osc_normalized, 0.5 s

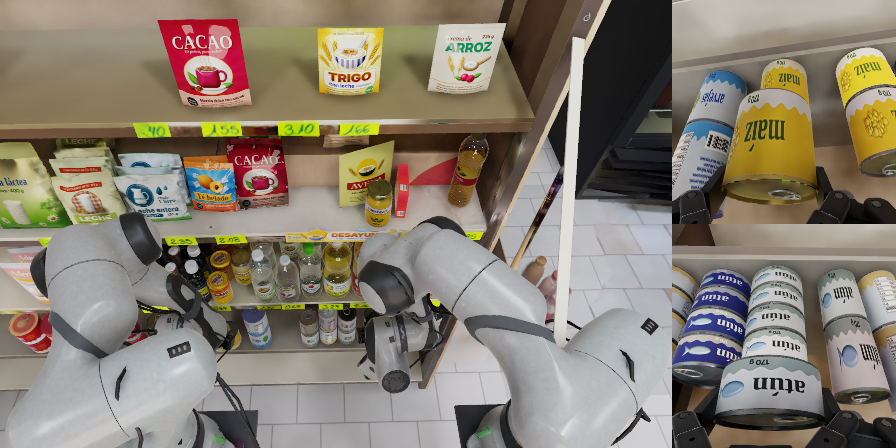R 434 -116 -479, 74 1 -67, -1 100 0, 82. L 427 383 -491, 67 -11 -74, 16 99 0, 73. Camera -197 34 872, 61 -2 -80, -3 -100 0

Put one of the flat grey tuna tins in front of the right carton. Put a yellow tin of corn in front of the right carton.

[-0.324, -0.038, 0.429, -0.007, 0.007, -0.055, 0.07, -0.274, -0.184, 0.459, -0.001, 0.018, -0.196, 0.27]
